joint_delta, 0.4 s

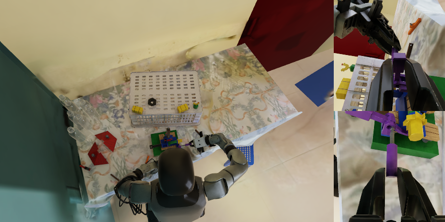R joints -48 -55 60 30 20 -34 49, 257 -116 74, 6 73 -68, 96 14 24, 11. L joints -26 36 -60 14 58 -20 31, 201 -46 81, 40 -92 -4, -20 -4 -98, 13. Camera -43 47 1163, 43 -3 -90, -6 -100 0

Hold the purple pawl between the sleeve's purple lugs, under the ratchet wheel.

R501501505471491524487489 L500500500500500500500487
